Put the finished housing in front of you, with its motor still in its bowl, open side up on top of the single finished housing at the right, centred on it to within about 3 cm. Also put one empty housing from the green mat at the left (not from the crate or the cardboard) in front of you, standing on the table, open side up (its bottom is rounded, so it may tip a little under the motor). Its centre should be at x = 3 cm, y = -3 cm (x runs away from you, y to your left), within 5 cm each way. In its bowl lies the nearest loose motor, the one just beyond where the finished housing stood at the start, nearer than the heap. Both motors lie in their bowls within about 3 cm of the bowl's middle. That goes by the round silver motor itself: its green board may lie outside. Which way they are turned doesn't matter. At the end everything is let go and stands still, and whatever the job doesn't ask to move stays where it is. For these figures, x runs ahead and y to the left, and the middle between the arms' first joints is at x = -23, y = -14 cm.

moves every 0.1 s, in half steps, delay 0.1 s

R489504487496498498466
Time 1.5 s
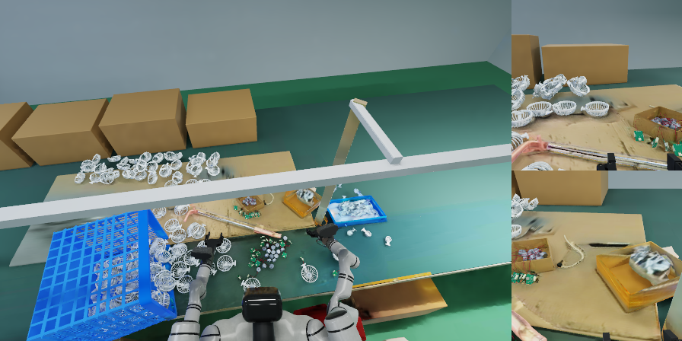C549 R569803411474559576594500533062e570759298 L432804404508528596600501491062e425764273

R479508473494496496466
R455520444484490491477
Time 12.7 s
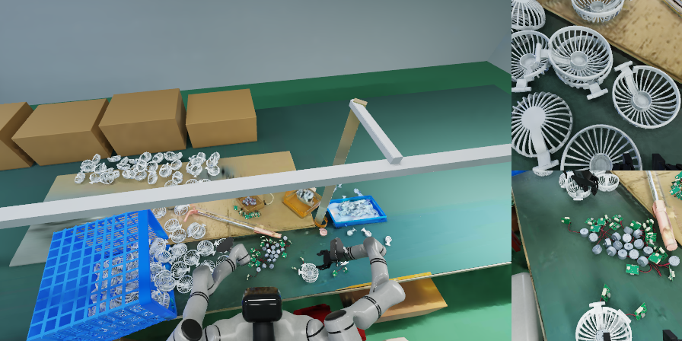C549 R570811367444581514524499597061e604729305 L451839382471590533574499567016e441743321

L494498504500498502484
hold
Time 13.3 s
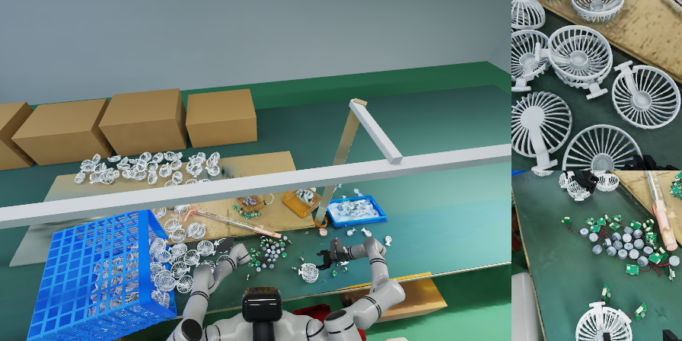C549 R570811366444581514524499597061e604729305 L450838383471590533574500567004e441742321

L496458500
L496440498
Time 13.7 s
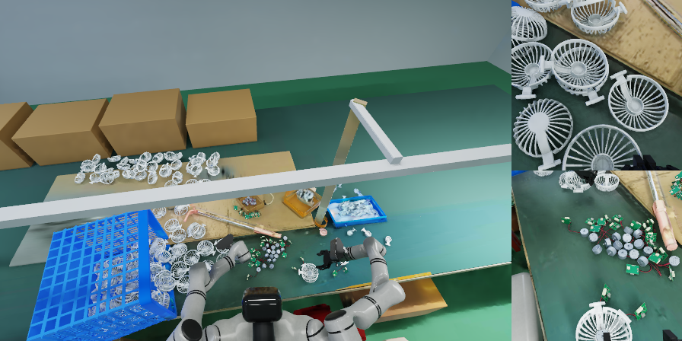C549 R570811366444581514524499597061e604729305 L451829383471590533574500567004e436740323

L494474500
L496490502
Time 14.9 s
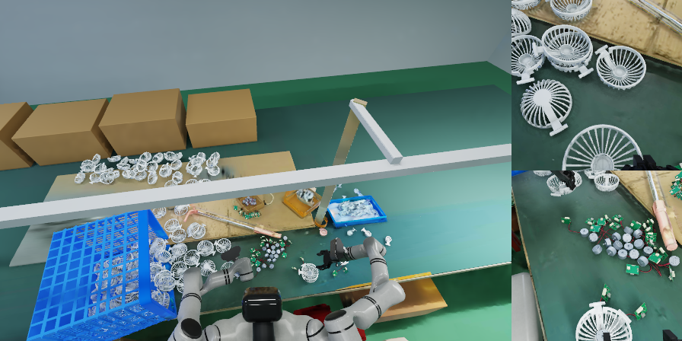C549 R570811366444581514524499597061e604729305 L465827360481590540591500542004e431746317

L563514401498512498496
L548528429
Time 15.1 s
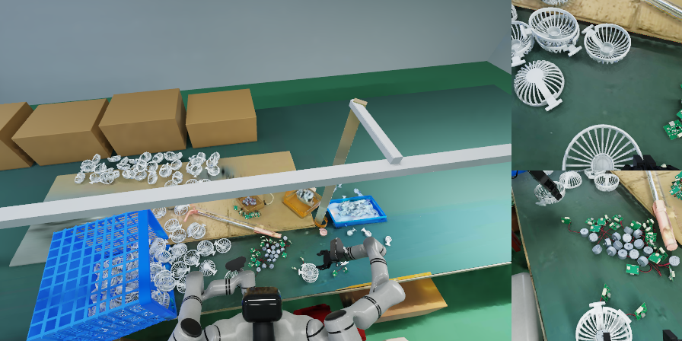C549 R570811366444581514524499597061e604729305 L470829350483590540592500539004e433749315

L537542450
L515542475e522508493
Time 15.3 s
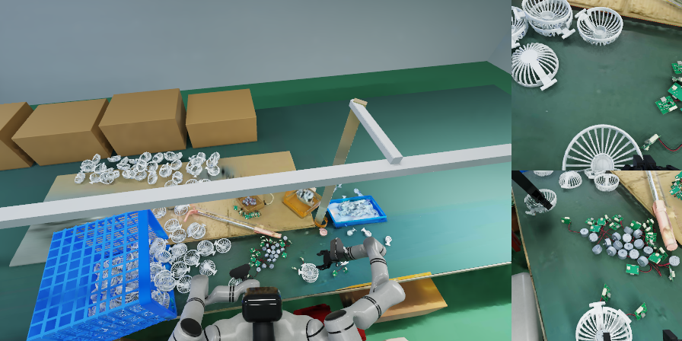C549 R570811366444581514524499597061e604729305 L474833345483590540593500538004e436751313

L511538487e514502499
L504526500
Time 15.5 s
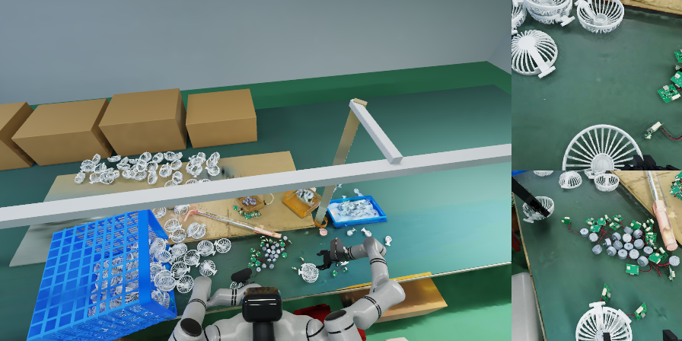C549 R570811366444581514524499597061e604729305 L475837344483590540593500538004e437752312

L504518500
L504510498500500500516
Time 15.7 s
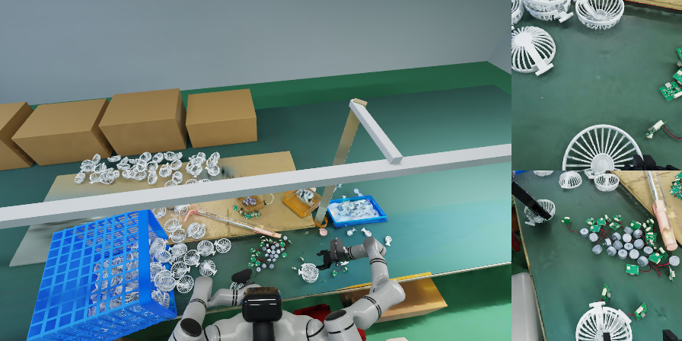C549 R570811366444581514524499597061e604729305 L475838344484590540593500537004e438752312

L502506498500498500516
L502502498500500500513
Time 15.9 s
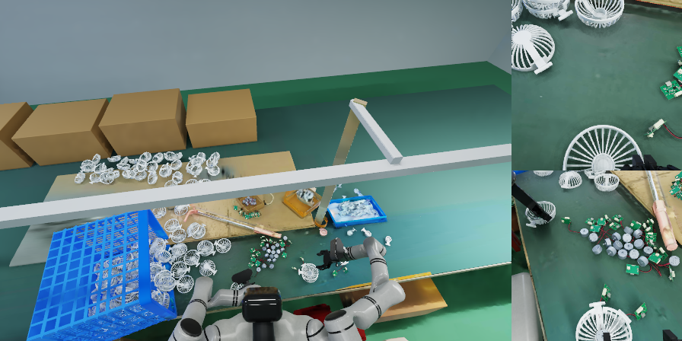C549 R570811366444581514524499597061e604729305 L475839344483590540593500538016e438752312

hold
L500490500
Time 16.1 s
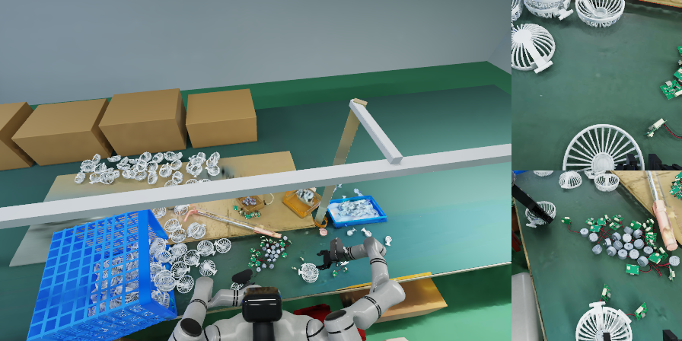C549 R570811366444581514524499597061e604729305 L475839344483590540593500538019e438752312

L500480500
L500460502496514500500
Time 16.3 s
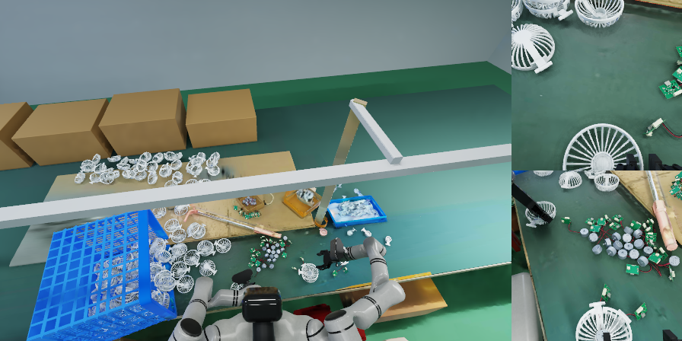C549 R570811366444581514524499597061e604729305 L475837344484590540593500538019e437751313

L500446502490528501500e468460540
L503450516484544501520e457442552
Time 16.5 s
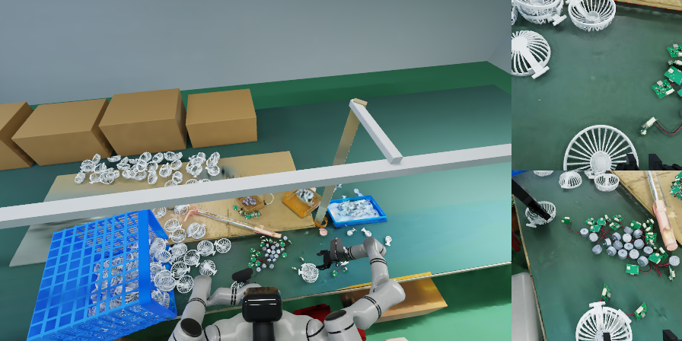C549 R570811366444581514524499597061e604729305 L477832343488592538596501528019e435748316

L505460526480558501520
L516478533478562499512
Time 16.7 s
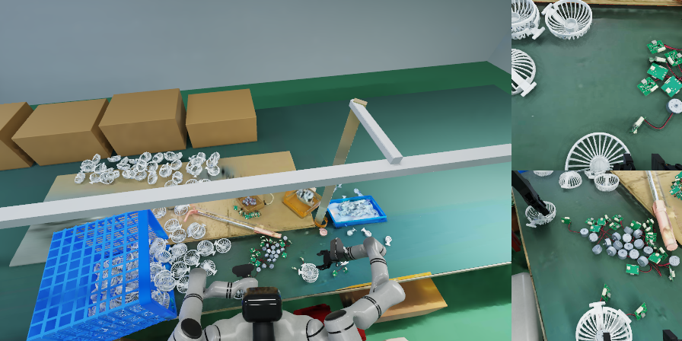C549 R570811366444581514524499597061e604729305 L478828345496595532600503506036e430742321

L520492537478562501500
L522500539480554499500
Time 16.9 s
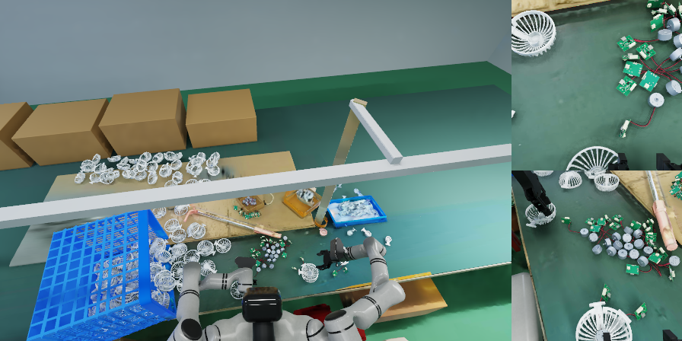C549 R570811366444581514524499597061e604729305 L480827348502597524598503481038e428736324

L524502535482548499500
L513502519490524499500
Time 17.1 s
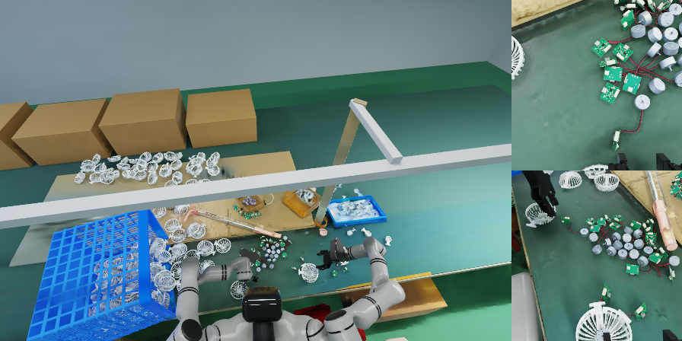C549 R570811366444581514524499597061e604729305 L482828351505598517593501463038e428732327

L506498506
hold
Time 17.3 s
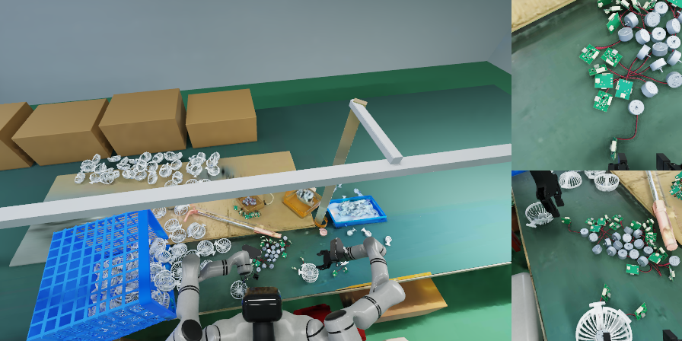C549 R570811366444581514524499597061e604729305 L483828352507599516592500461038e429731328

hold
hold
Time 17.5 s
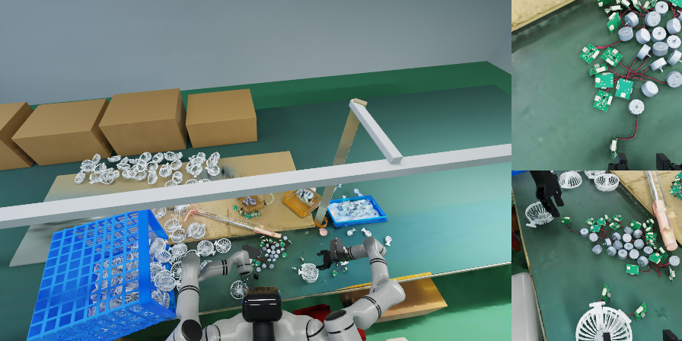C549 R570811366444581514524499597061e604729305 L483828352507599516592500461038e429731328

hold
L513502517
L524504535502500500500
L541504558
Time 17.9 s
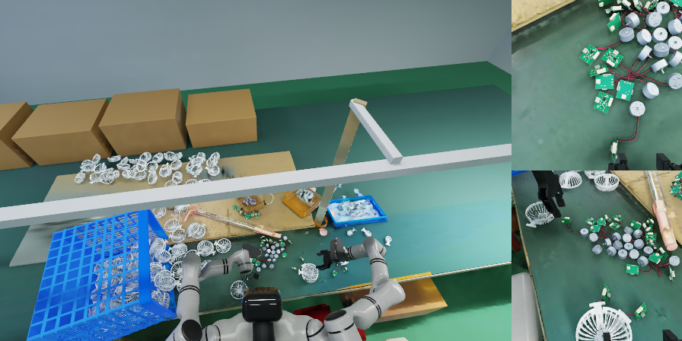C549 R570811366444581514524499597061e604729305 L484828356506598516592501462038e432731328

L551508565504502498500
L543526548
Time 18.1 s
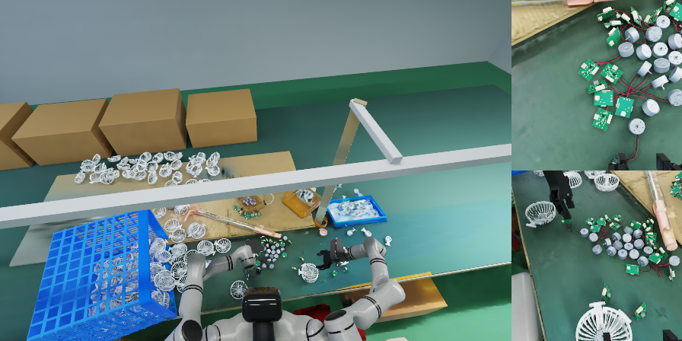C549 R570811366444581514524499597061e604729305 L488829364506598518592501462038e437731329

L527544519
L512554501
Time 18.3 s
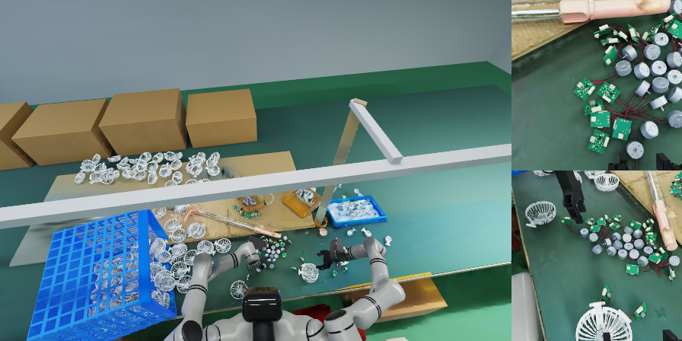C549 R570811366444581514524499597061e604729305 L491833366507598518592500461038e442733328

L508554498
L506544494
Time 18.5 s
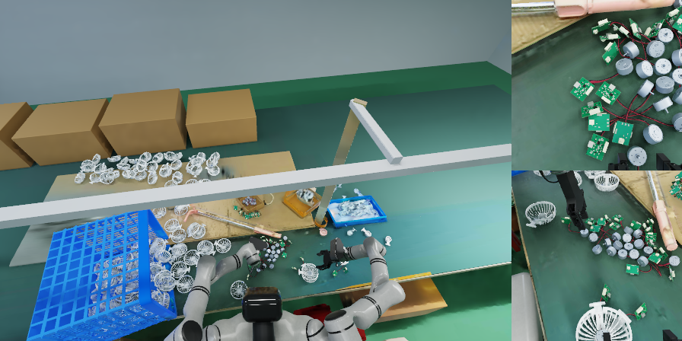C549 R570811366444581514524499597061e604729305 L492838367507598518592500461038e444735327

L504534494
L504524496
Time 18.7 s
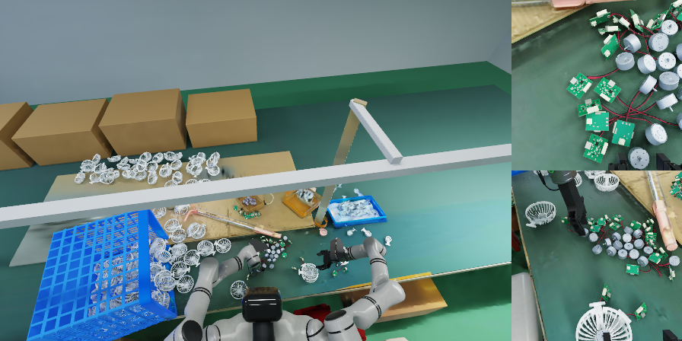C549 R570811366444581514524499597061e604729305 L492841366508598518592500461038e446737325

L500518498
L500510500500500500462
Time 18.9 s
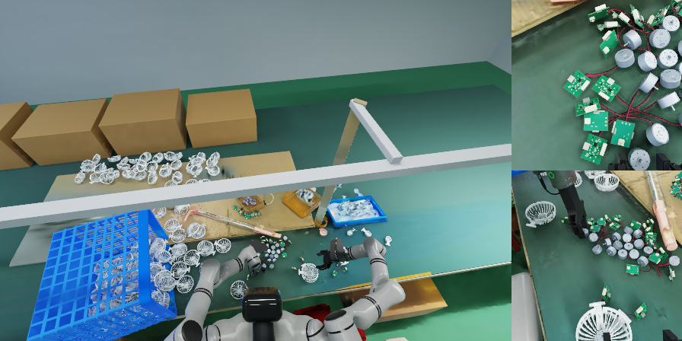C549 R570811366444581514524499597061e604729305 L492843366507598518592500461038e447738325

L500506498500500500462
L502502498500500500474
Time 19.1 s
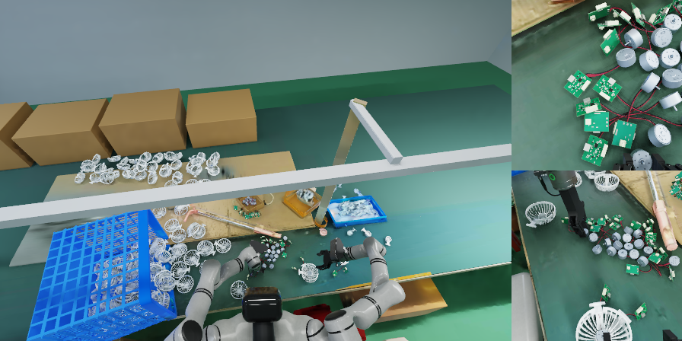C549 R570811366444581514524499597061e604729305 L492844366507598518592500461023e447738325

L500502498500500500477e504492506
L500502498500500500477e504492504
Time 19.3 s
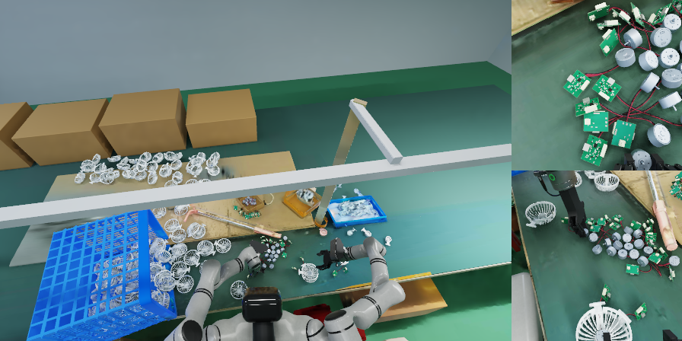C549 R570811366444581514524499597061e604729305 L492844366507598518592500461023e447737325

L500502500500500500477
L500492498
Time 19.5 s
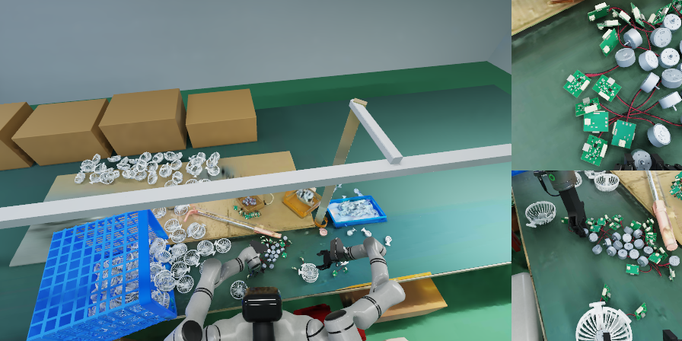C549 R570811366444581514524499597061e604729305 L492844366508598518592500461023e447737325

L500482498
L498458502
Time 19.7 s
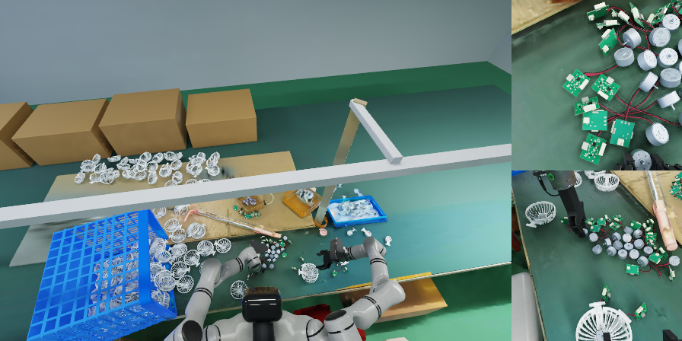C549 R570811366444581514524499597061e604729305 L493842365508598518592499461023e446736326

L494436506
L496438508
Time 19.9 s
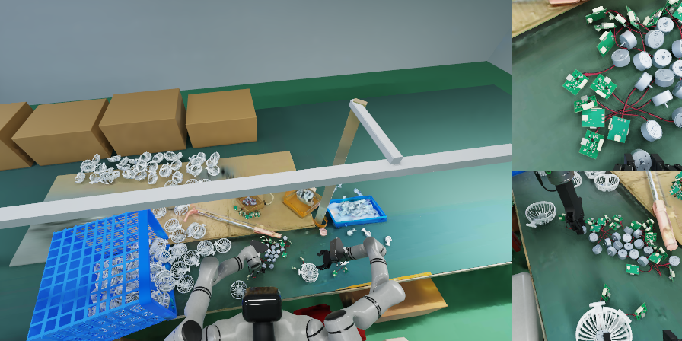C549 R570811366444581514524499597061e604729305 L493836365508598517592499461023e444733328

L492450508
L494472504
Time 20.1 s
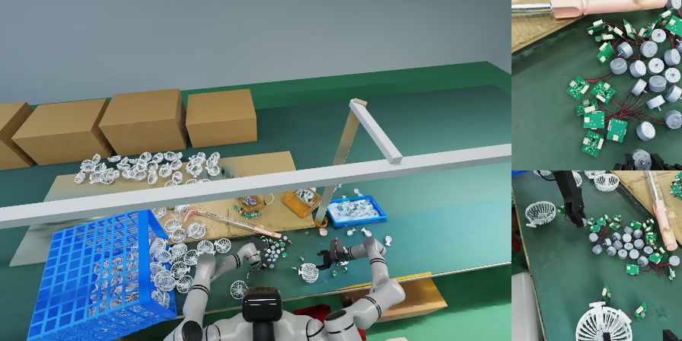C549 R570811366444581514524499597061e604729305 L492831365508598518592500461023e442731329

L498490504
hold
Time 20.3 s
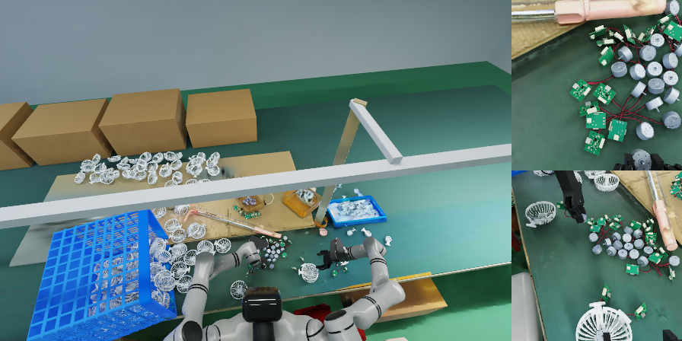C549 R570811366444581514524499597061e604729305 L492830366508598518592500461023e442730330

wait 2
L487498489
L475498475
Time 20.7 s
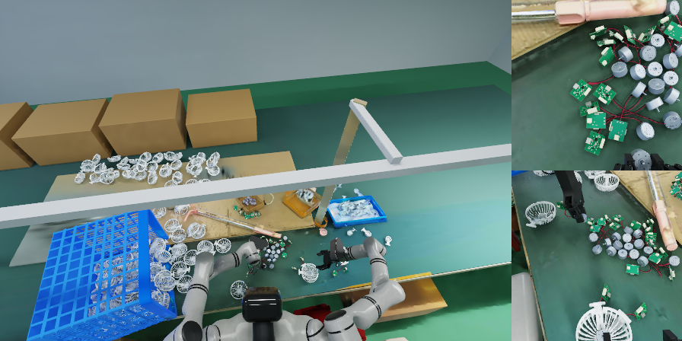C549 R570811366444581514524499597061e604729305 L492830365508598518592500461023e440730330

L446498453
L425496438
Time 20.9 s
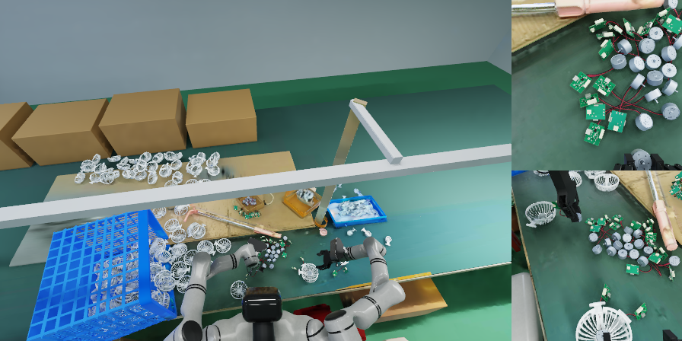C549 R570811366444581514524499597061e604729305 L488829360508598518592499461023e434730329

L406496425
L400496423500498502490
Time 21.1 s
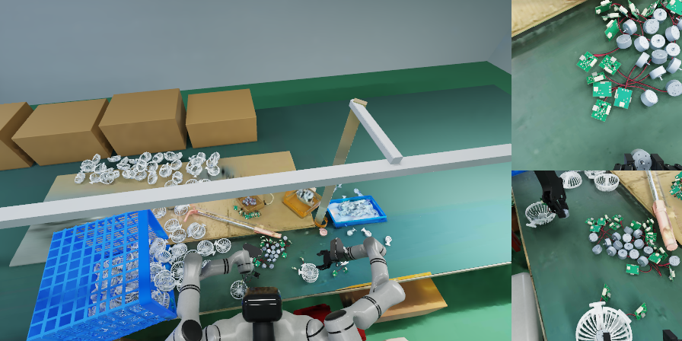C549 R570811366444581514524499597061e604729305 L480829351508598518592499461023e425730327

L412504432
L429510448
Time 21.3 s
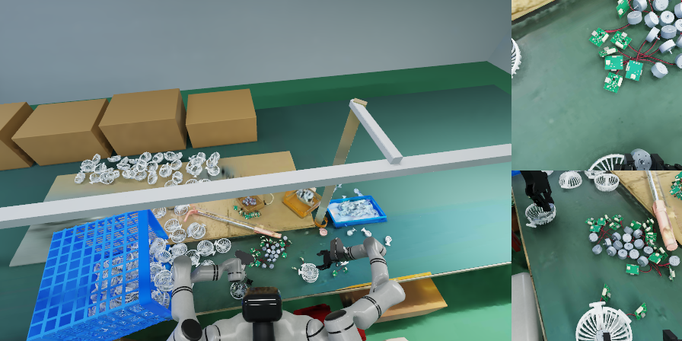C549 R570811366444581514524499597061e604729305 L471829343508598517592499461023e417730324

L456528468
L475546481e482540463
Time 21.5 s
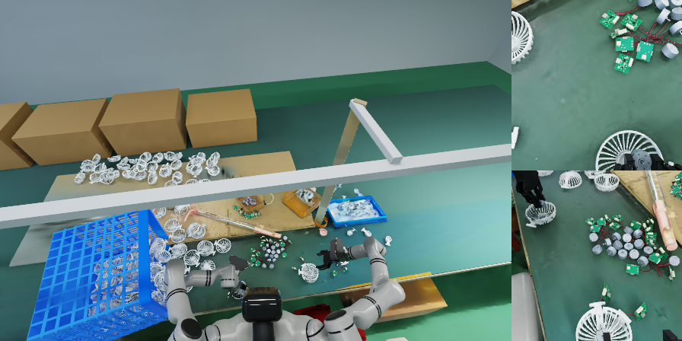C549 R570811366444581514524499597061e604729305 L466832339507598517592500461023e412731321

L492546492e496544468
L500538492
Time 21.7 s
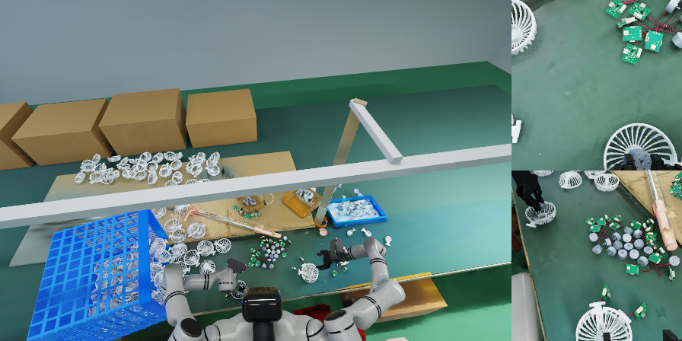C549 R570811366444581514524499597061e604729305 L465836339507598518592500462023e411735318

L504524500
L502518500
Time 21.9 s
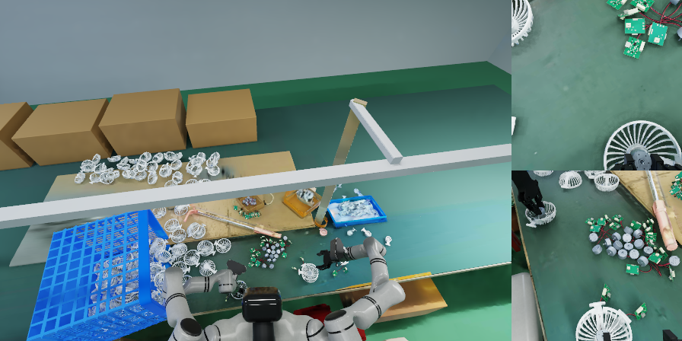C549 R570811366444581514524499597061e604729305 L465839339507598518592500462023e411737317

L502510500500500500514
L502504498500500500512e499518486
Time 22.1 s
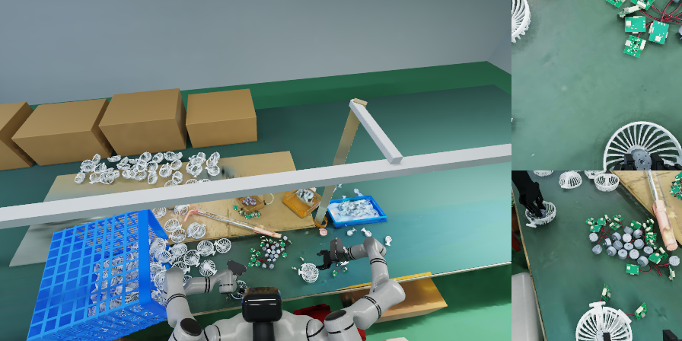C549 R570811366444581514524499597061e604729305 L465840339507598517592500462023e412738316

L502502500500500500510e497516486
L498504496
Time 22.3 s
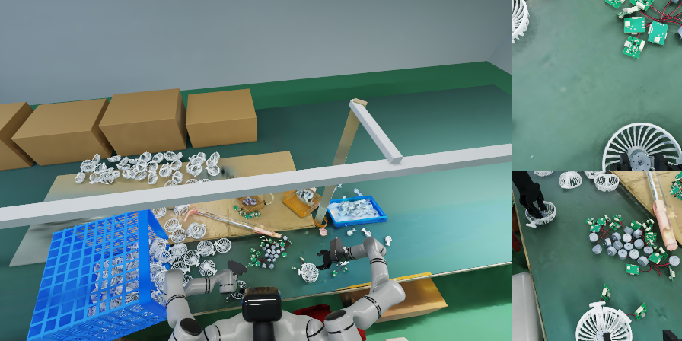C549 R570811366444581514524499597061e604729305 L465840339507598518592500462033e412739315

L498490498
L498478500
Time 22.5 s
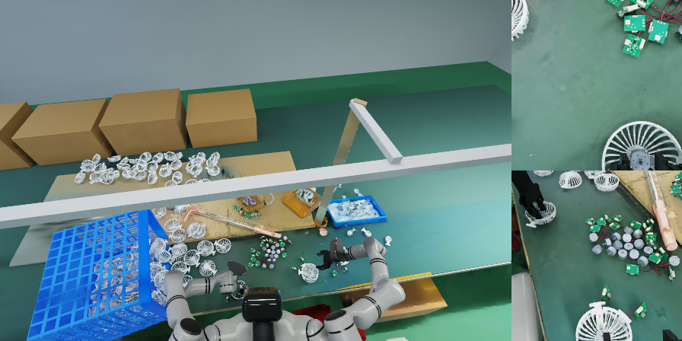C549 R570811366444581514524499597061e604729305 L465840338507598517592500462033e411739315

L498444504
L496418504
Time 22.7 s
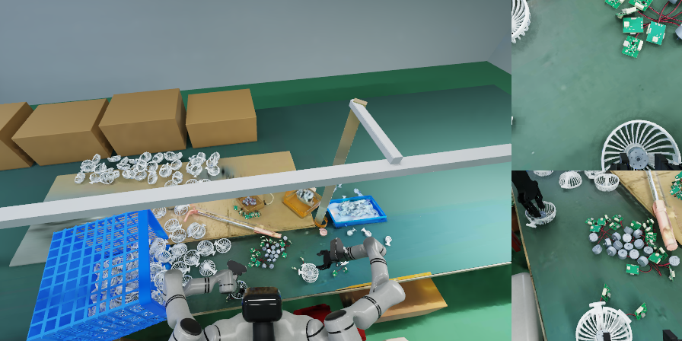C549 R570811366444581514524499597061e604729305 L466835338507598517593499462033e410736316

L479412525500502502528
L462416542500500502528
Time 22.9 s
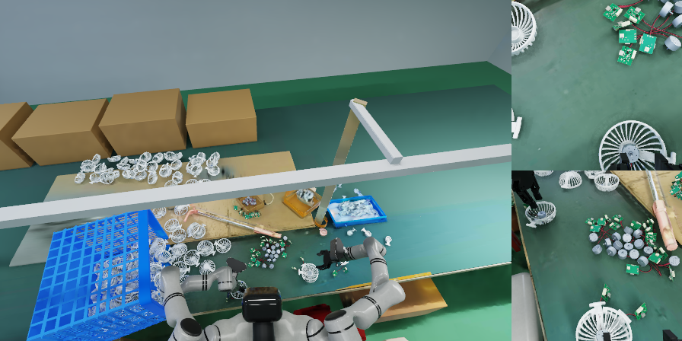C549 R570811366444581514524499597061e604729305 L465826339508598516592499461043e408731318

L457438550502498502518
L464460540
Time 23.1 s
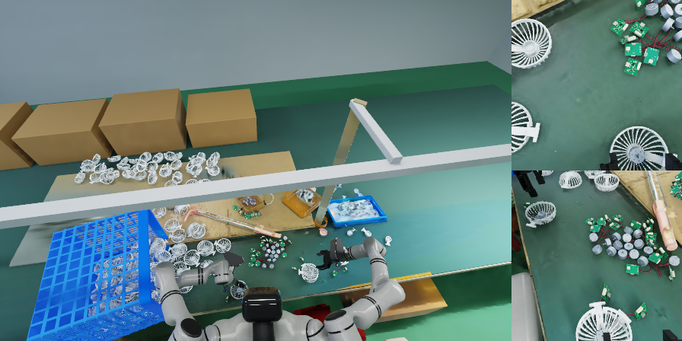C549 R570811366444581514524499597061e604729305 L461819344508598517592500461060e405726320

L479482521
L493494510
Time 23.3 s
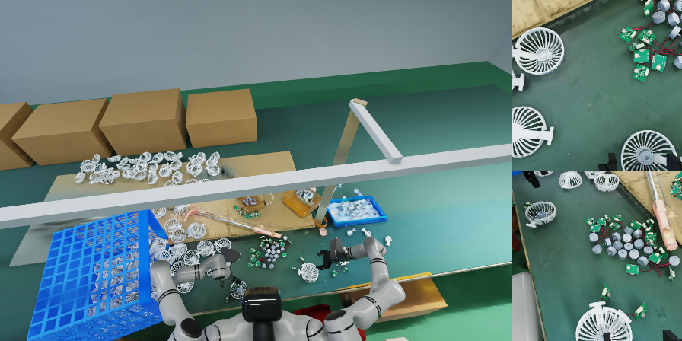C549 R570811366444581514524499597061e604729305 L459817347507598517593500462061e404723320

hold
hold
